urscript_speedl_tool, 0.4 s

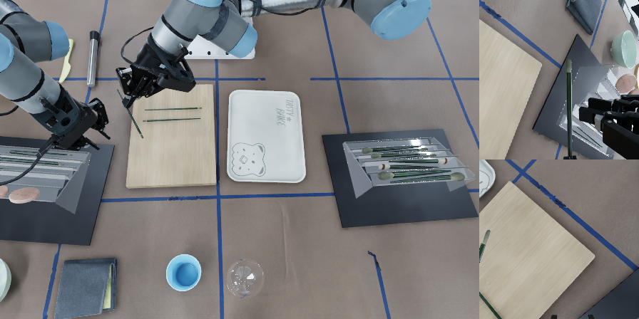R -292 666 339, 25 97 0, -67 17 -72, 32. L -227 623 421, -60 72 -35, -62 -70 -36, 3. Camera 808, 5 91 41, 100 -6 0

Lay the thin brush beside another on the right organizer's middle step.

speedl(in_tool([0.047, -0.107, -0.055, 0.30, -0.14, 0.37]), a=5) # right
rq_move(163) # right
speedl(in_tool([0.001, -0.001, 0.001, 0.00, 0.00, 0.00]), a=5) # left
rq_move(255) # left
